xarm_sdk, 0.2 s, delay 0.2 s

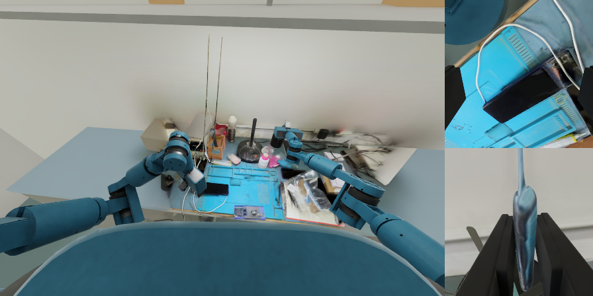R 826 -381 138, 89 -16 -42, -17 -98 1, 12. L 371 136 176, 0 0 -100, 68 73 0, 72. Base. Head 0 48. Camera 57 2 782, 68 2 -74, 2 -100 -1
right.set_servo_cartesian([826.4, -380.6, 138.5, 179.1, -65.3, -9.2])
right.set_gripper_position(145)
left.set_servo_cartesian([370.9, 135.9, 176.3, -179.9, 0.1, 137.1])
left.set_gripper_position(846)
base.move(0.0, 0.0, 0.0)
head.move(0.0, 48.1)

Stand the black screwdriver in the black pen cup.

right.set_servo_cartesian([824.0, -380.0, 120.9, 179.2, -65.4, -9.2])
right.set_gripper_position(60)
left.set_servo_cartesian([370.9, 135.9, 176.1, -179.8, 0.2, 137.2])
left.set_gripper_position(845)
base.move(0.1, 0.0, 0.0)
head.move(0.0, 48.0)
